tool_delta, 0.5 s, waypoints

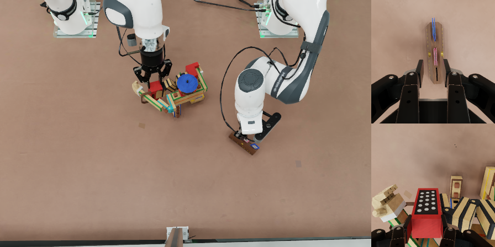R -106 850 447, -2 96 -29, 93 13 36, 45. L 260 938 275, 20 97 -16, -69 2 -73, 31. Camera 1050, 1 95 32, 100 -2 0

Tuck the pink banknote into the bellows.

R500500500500500500459 L501501541499500497499
